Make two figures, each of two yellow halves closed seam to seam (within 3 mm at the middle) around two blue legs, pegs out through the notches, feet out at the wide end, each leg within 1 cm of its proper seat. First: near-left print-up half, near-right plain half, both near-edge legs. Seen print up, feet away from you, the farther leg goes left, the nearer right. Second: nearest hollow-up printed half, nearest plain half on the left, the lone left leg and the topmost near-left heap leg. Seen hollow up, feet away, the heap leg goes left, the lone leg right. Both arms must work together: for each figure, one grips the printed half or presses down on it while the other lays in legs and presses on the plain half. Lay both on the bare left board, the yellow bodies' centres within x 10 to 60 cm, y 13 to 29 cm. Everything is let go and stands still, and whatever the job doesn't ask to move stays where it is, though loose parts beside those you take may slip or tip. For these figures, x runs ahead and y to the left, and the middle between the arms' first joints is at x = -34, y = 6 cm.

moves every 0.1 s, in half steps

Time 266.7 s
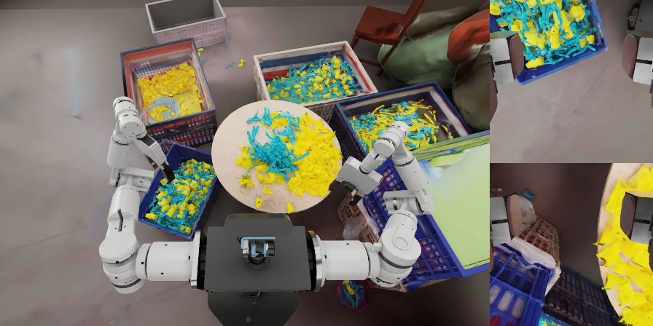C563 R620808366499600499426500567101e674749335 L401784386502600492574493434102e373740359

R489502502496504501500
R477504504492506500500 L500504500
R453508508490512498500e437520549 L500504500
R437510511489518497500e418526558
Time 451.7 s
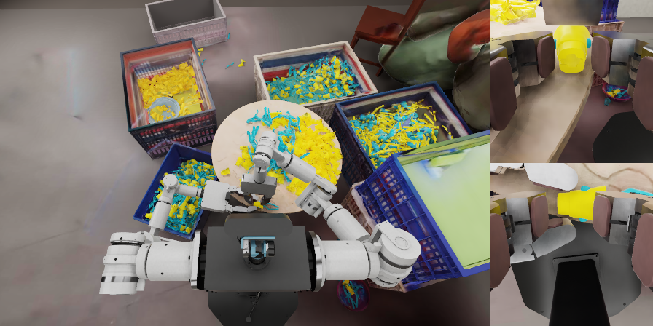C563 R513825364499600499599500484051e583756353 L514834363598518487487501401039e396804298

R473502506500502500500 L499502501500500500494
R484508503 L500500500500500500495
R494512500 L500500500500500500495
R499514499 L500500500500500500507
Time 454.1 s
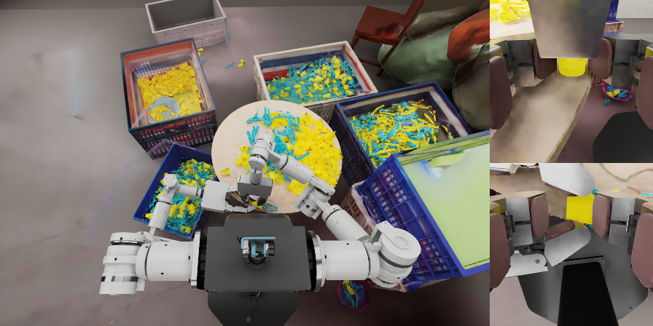C563 R510829364499600500599501484050e581756352 L513835363598517487487500401029e396804298

R500502500
R500504500
hold
Re503490506
Re504490507
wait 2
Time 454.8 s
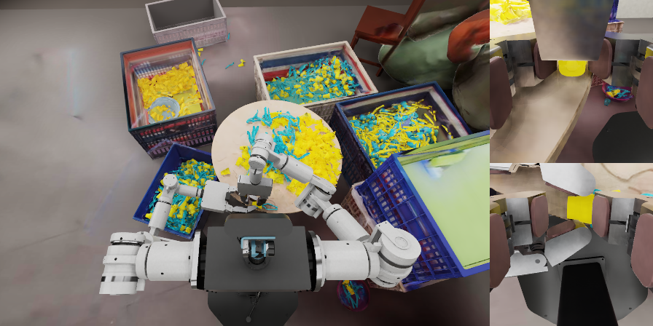C563 R510829364499600500599501484050e582756353 L513835363598517487487500401029e396804298

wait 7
R500502500
hold
hold
hold
L500500500500500500514
R500502500 L500500500500500500514
L500500500500500500506
hold
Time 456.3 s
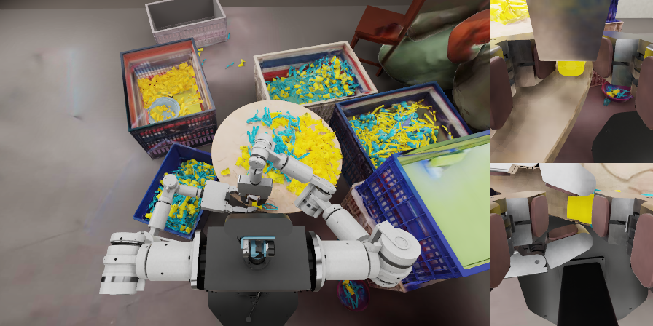C563 R510829364499600500599501484050e582756353 L513835363598517487487500401038e396804298

hold
hold
L499500501
L499498501
hold
L500500500
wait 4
R501496499
R500492500
R506484500
R510476499
R514472498
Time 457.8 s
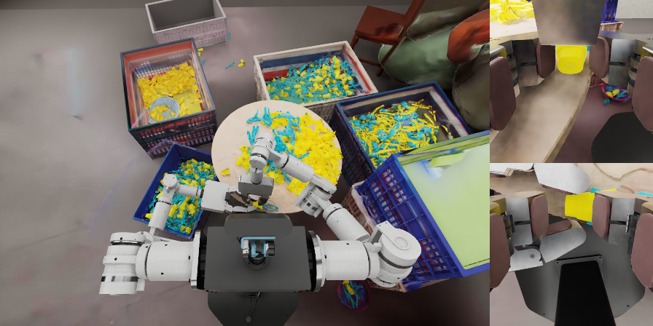C563 R512826364500600500599500484050e582755354 L513834363598517487487500401041e396804298

R520472498
R513484499
R503496500
hold
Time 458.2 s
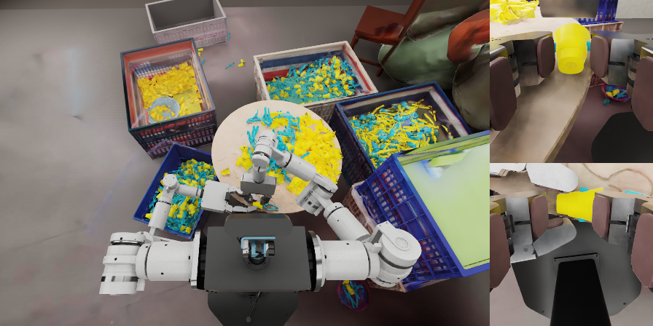C563 R514823364500600500599500484050e583754354 L513834363598517487487500401041e396804298

hold
hold
hold
hold
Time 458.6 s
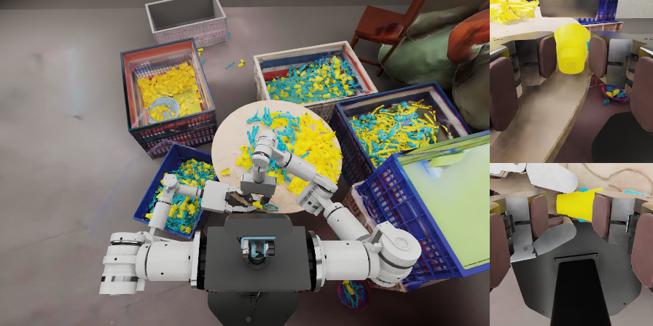C563 R514823364500600500599500484050e583754354 L513834363598517487487500401039e396804298

hold
hold
hold
hold
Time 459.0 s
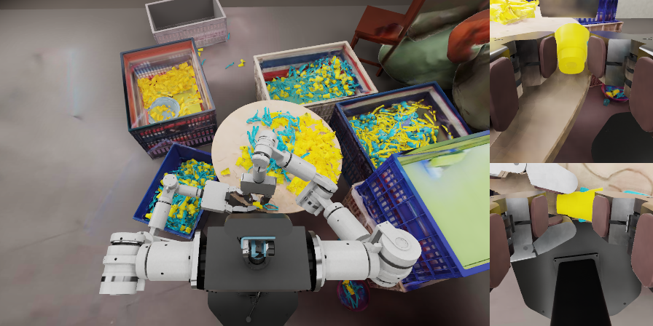C563 R514823364500600500599500484050e583754354 L513834363598517487487500401039e396804298

hold
hold
hold
hold
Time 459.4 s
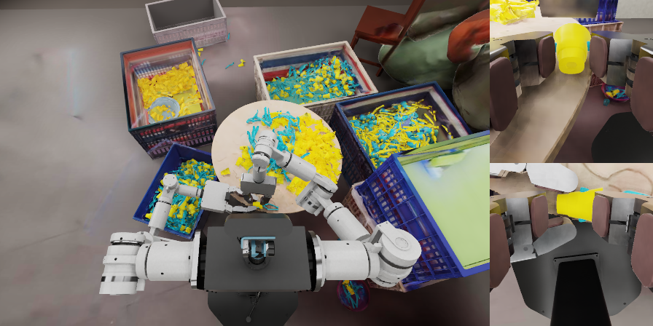C563 R514823364500600500599500484050e583754354 L513834363598517487487500401042e396804298

hold
hold
hold
hold
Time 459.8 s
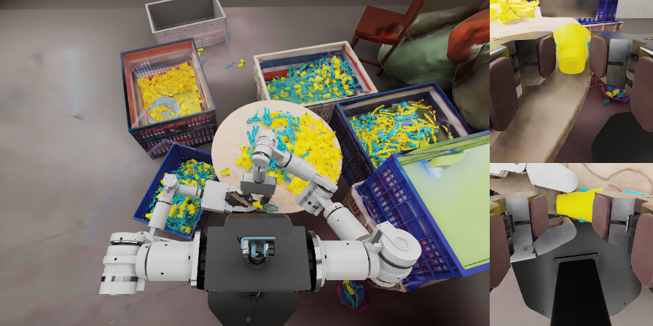C563 R514823364500600500599500484050e583754354 L513834363598517487487500401040e396804298

hold
hold
hold
hold
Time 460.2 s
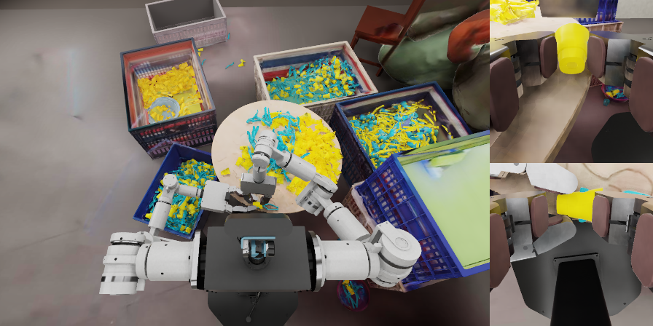C563 R514823364500600500599500484050e583754354 L513834363598517487487500401040e396804298

hold
hold
hold
hold
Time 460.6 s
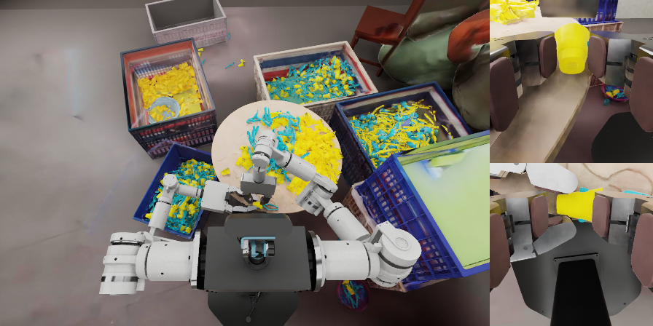C563 R514823364500600500599500484050e583754354 L513834363598517487487500401040e396804298

hold
hold
hold
hold
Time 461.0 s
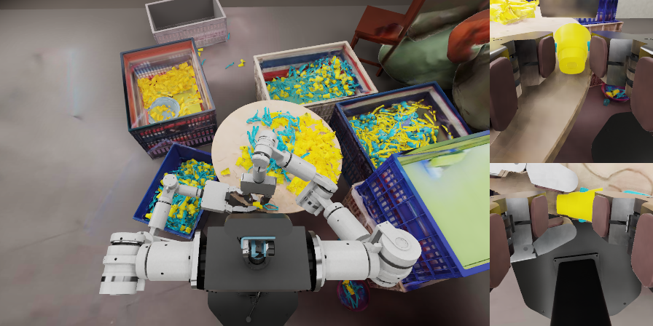C563 R514823364500600500599500484050e583754354 L513834363598517487487500401042e396804298

hold
hold
hold
hold
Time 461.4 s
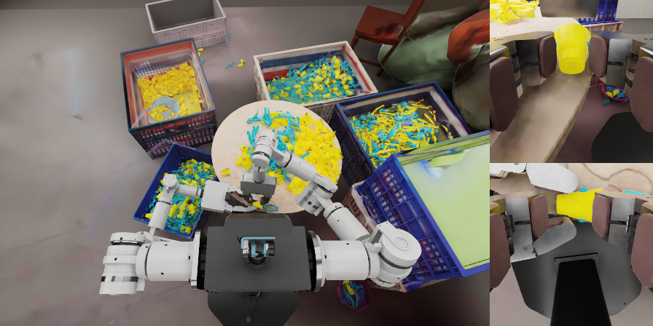C563 R514823364500600500599500484050e583754354 L513834363598517487487500401040e396804298

hold
hold
hold
hold
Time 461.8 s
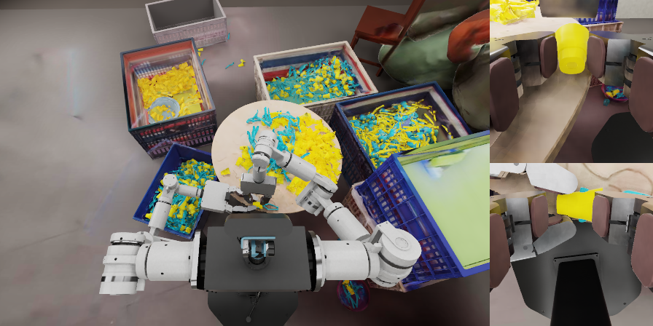C563 R514823364500600500599500484050e583754354 L513834363598517487487500401040e396804298

hold
hold
hold
hold
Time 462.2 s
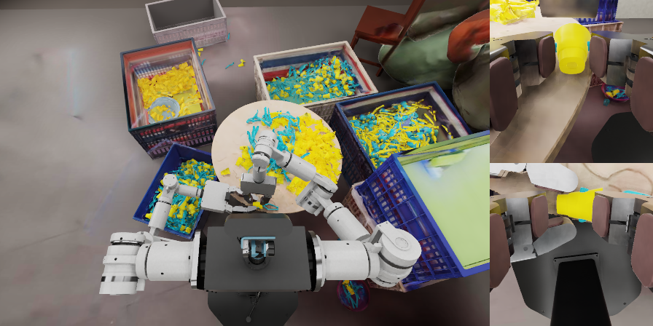C563 R514823364500600500599500484050e583754354 L513834363598517487487500401042e396804298

hold
hold
hold
hold
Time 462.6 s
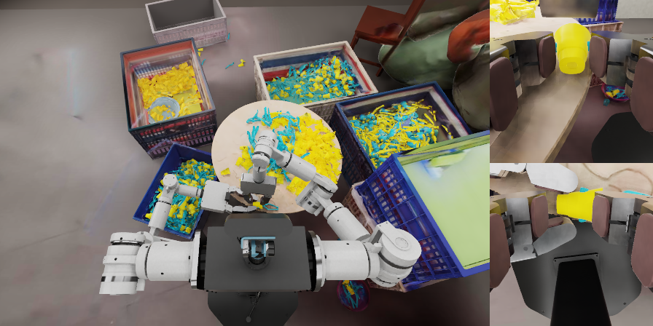C563 R514823364500600500599500484050e583754354 L513834363598517487487500401042e396804298

hold
hold
hold
hold
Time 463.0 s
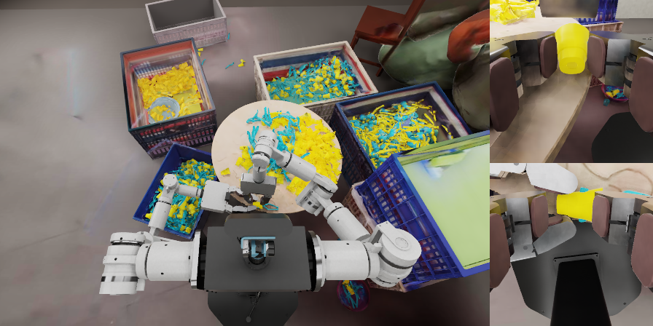C563 R514823364500600500599500484050e583754354 L513834363598517487487500401039e396804298

hold
hold
hold
hold
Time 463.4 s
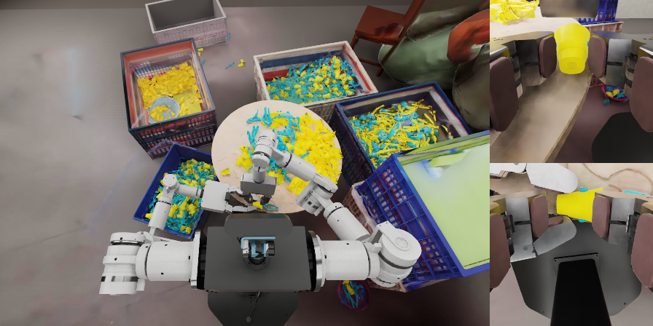C563 R514823364500600500599500484050e583754354 L513834363598517487487500401041e396804298

hold
hold
hold
hold
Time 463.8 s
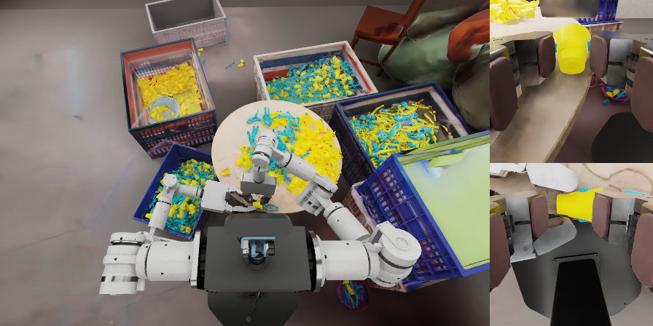C563 R514823364500600500599500484050e583754354 L513834363598517487487500401042e396804298

hold
hold
hold
hold
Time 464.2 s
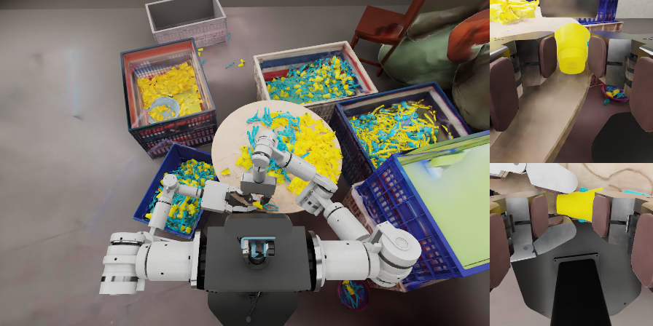C563 R514823364500600500599500484050e583754354 L513834363598517487487500401040e396804298

hold
hold
hold
hold
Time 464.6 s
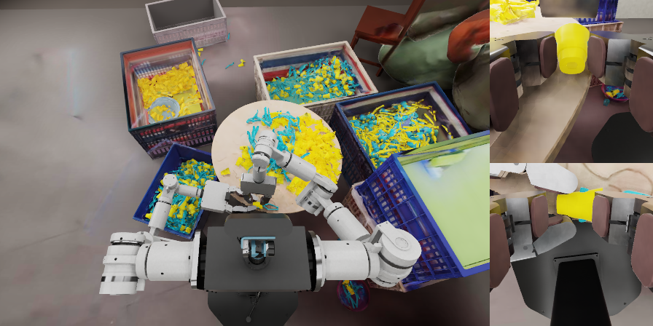C563 R514823364500600500599500484050e583754354 L513834363598517487487500401039e396804298

hold
hold
hold
hold
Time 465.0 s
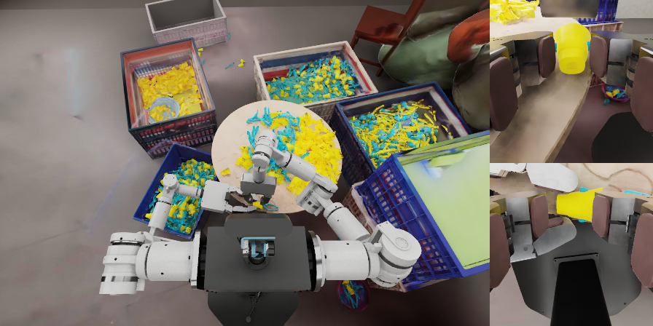C563 R514823364500600500599500484050e583754354 L513834363598517487487500401043e396804298

hold
hold
hold
hold
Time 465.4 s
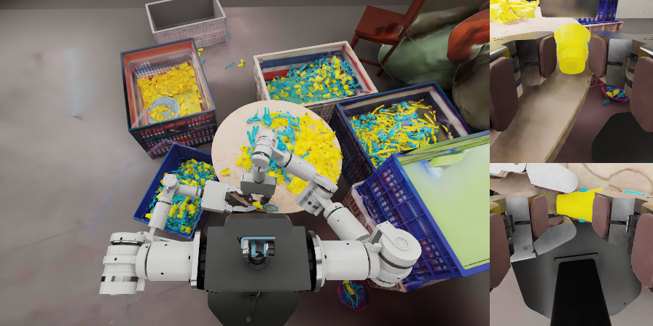C563 R514823364500600500599500484050e583754354 L513834363598517487487500401040e396804298

hold
hold
hold
hold
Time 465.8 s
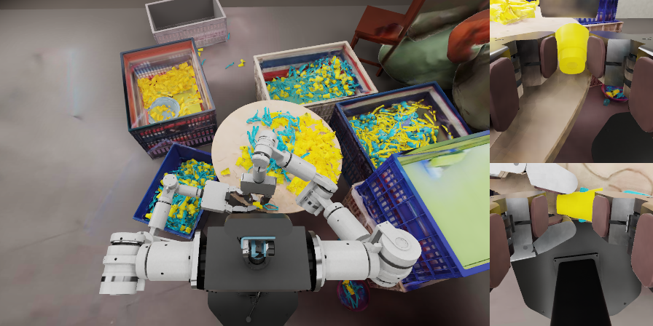C563 R514823364500600500599500484050e583754354 L513834363598517487487500401040e396804298

hold
hold
hold
hold
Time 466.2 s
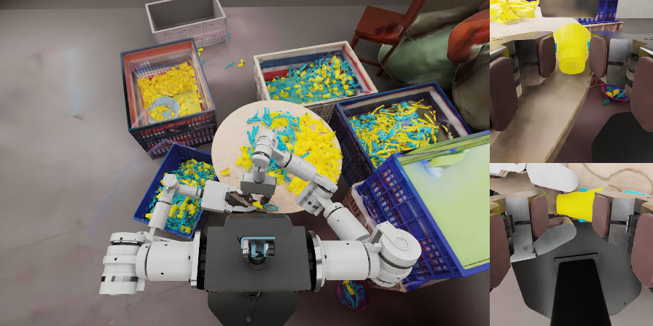C563 R514823364500600500599500484050e583754354 L513834363598517487487500401042e396804298

hold
hold
hold
hold
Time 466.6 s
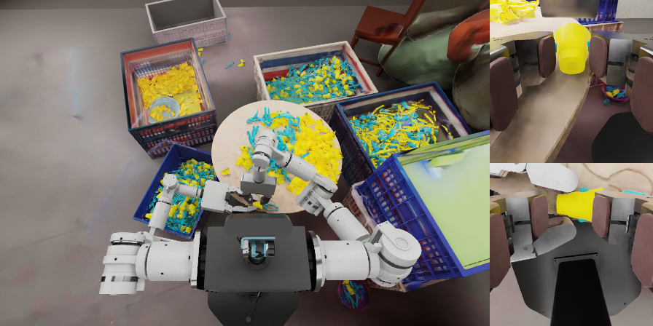C563 R514823364500600500599500484050e583753355 L513834363598517487487500401040e396804298

hold
R501484501 L501500499500500500496
R501470501 L503500500500500500495
R511456503504492502511 L501500501500500500496
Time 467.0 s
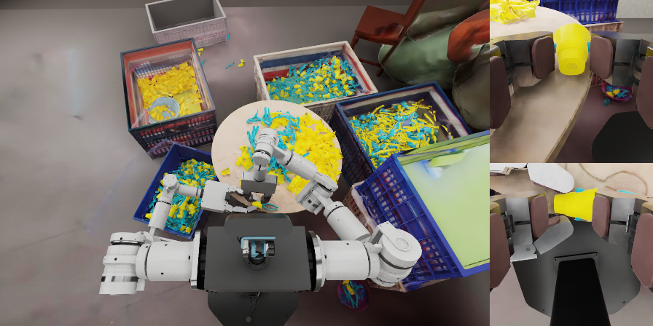C563 R514819364500600500599500484054e584752356 L513834363598517487487500401029e396804298

R520450504507484505511 L501500499
R546454509509464510509 L501500499500500500505
R572462514512446513505
R590472519506438513508
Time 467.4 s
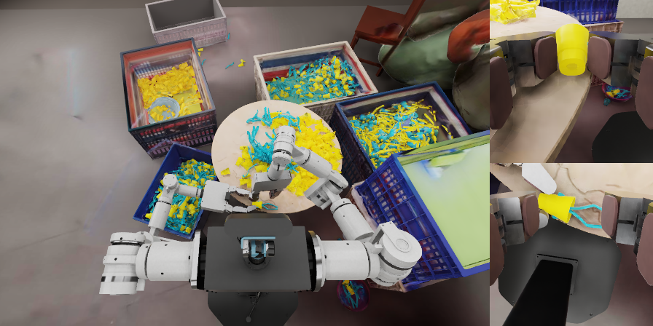C563 R523810365492600506599507510067e594751359 L513835363598517487487500401028e396804298

R595476519499432514505e612526504
R595478522495434518512e615536490 L500496500
R590480516493434522510 L500492500
R588480517498438531500 L503486503
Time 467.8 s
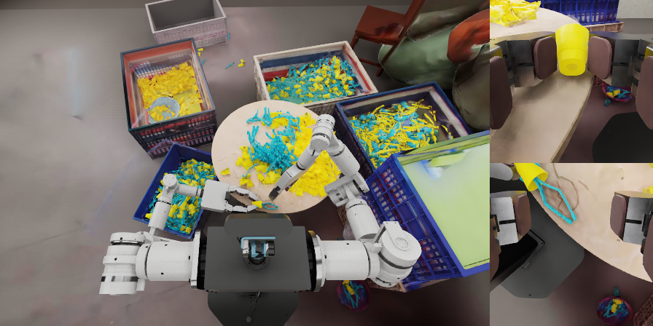C563 R544805368475597494573522564084e622758357 L513833363598517487487500401028e396803299

R585482520502442538500 L504480504
R586482517512444540510e619552435 L505482509
R587482516520448544511e607552425 L508488512
R586482514529452541500 L506482519
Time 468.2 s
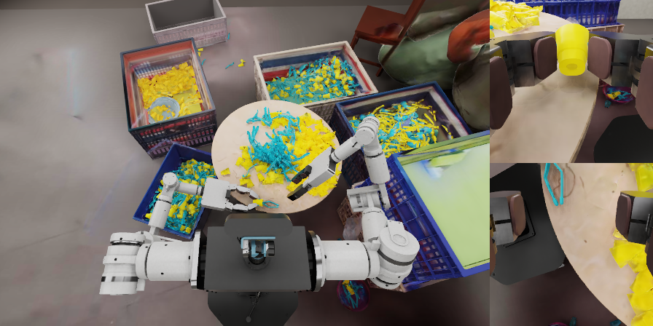C563 R561800372451586489529528591094e646767345 L514830365598518487487500401028e396803300

R590482516534456537500 L503474524
R584484513535460527506 L500468530500496500500
R576486512534468520506 L497468532500490500500
R556488509526476514500 L488468535501478501500
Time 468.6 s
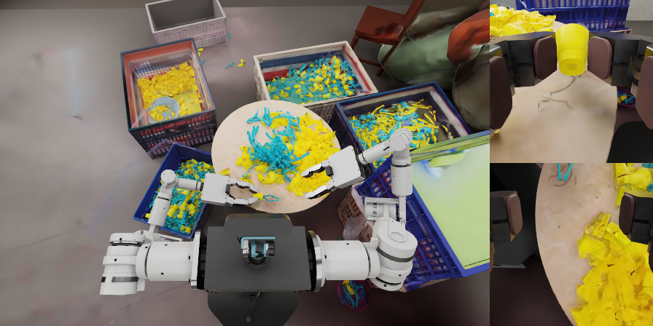C563 R575797374438578493499508600100e661771332 L515824371598518490490500400028e396803302

R541492506518482508500 L483470535501466501500
R520496504508490503500 L478474533499464493500
R507498502 L477478531499464487500
L473482535499466484500
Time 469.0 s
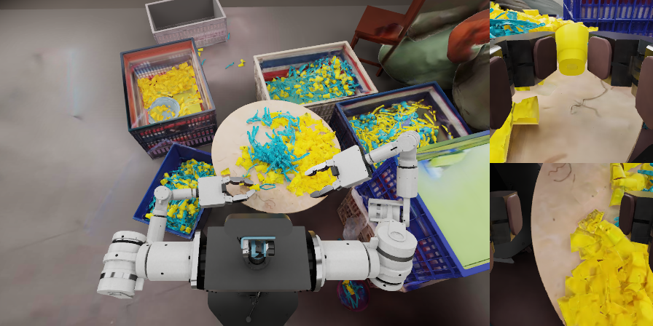C563 R580796375436576494491500600100e664771329 L509818381597513519519500402028e400806280

L471480534501468483500
L457488539501472489500
L446492541500476494500
L432496548500482497500
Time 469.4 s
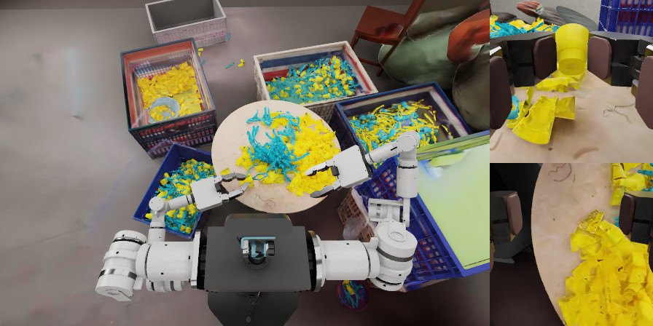C563 R580796375436576494491500600100e664771329 L500815389593505537537498407028e405806268

L425498551501486499500
L422502554500486503500
L424498556498484507500
L430502560497484508500
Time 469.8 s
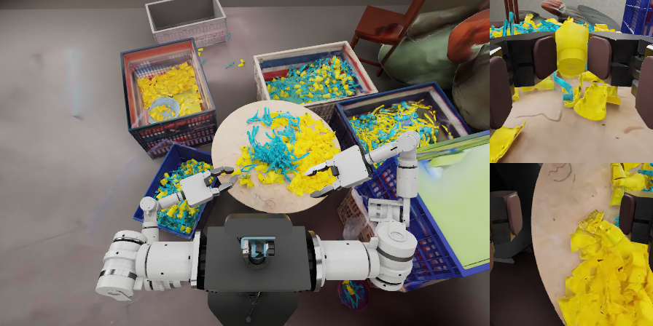C563 R580796375436576494491500600100e664771329 L484815400588508547547498412028e404806270

L436500566497484508500
L451502577495484510500
L464502586497484511500e576498566
L473500592498486510500e542498564
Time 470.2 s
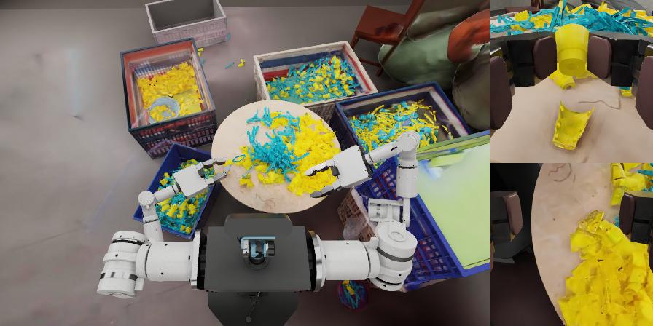C563 R580796375436576494491500600100e664771329 L474817417581516556557500418028e412806280

L474500596498488507500
L474506591498494504500
L474506591
L473506595501498501500
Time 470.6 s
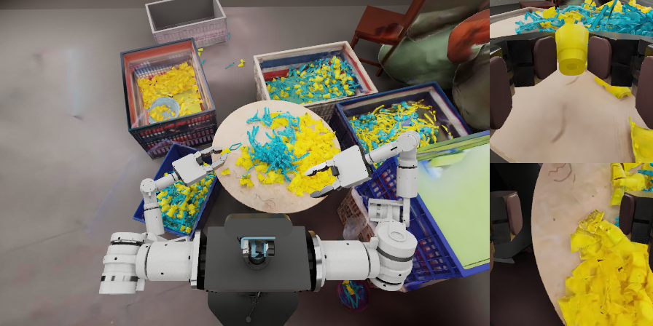C563 R580796375436576494491500600100e664771329 L469819436578518559560500420028e409804294

L471506596503498500500
L473506592e456478577
L471508591501498499500e458472579
L479514578
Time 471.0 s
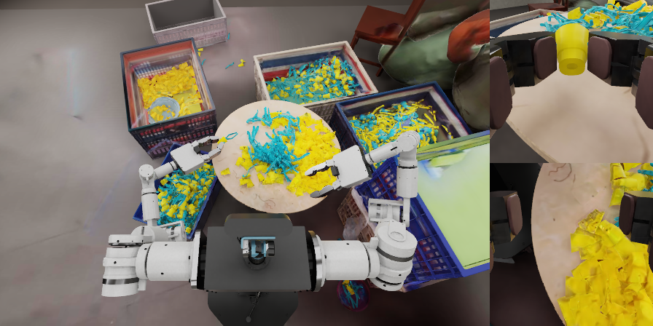C563 R580796375436576494491500600100e664771329 L463822455578517561561500421028e402800310

L484518566
L494526544
L503530524
L507532510
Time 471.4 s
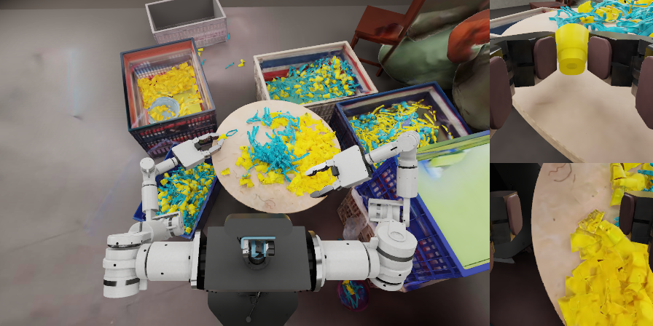C563 R580796375436576494491500600100e664771329 L463828462578517560561501421028e399796319

L505528506
L503518503
L501512501
L500512503
